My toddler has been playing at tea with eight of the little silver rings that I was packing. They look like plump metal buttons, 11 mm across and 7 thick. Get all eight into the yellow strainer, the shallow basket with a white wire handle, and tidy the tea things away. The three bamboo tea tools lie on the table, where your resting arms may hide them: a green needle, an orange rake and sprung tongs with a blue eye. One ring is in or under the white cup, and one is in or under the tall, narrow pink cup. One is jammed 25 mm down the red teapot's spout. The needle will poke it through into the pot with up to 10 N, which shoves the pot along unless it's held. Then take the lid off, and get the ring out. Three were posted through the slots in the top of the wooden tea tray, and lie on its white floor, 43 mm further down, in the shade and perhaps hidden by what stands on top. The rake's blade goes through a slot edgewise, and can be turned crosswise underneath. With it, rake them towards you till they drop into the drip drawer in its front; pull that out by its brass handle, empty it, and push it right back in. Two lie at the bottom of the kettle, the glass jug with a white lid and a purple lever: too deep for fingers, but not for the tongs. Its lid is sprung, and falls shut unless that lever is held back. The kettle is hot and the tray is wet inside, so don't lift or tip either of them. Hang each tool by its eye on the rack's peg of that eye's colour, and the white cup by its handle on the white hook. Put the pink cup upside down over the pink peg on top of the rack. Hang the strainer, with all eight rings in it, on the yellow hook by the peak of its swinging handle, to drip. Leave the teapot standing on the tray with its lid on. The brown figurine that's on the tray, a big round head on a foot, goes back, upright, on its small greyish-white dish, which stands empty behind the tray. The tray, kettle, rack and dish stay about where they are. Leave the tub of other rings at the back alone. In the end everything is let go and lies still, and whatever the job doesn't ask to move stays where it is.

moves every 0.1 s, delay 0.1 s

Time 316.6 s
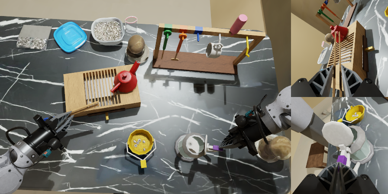C573 R564680262435567464507552585000e608581233 L443682293558533575528578444014e374597211

L526493493512511508500
L526494492512511508500
L527493492512512507500
L527493493512512507500
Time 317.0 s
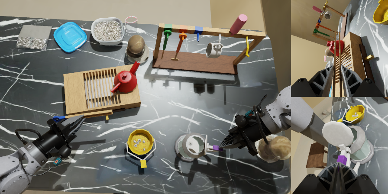C573 R564680262435567464507552585000e608581233 L453679290567527570509590457014e374599214

L527492493512511507500
L527492493512511507500
L527491494513512508500
L526492494513512508500
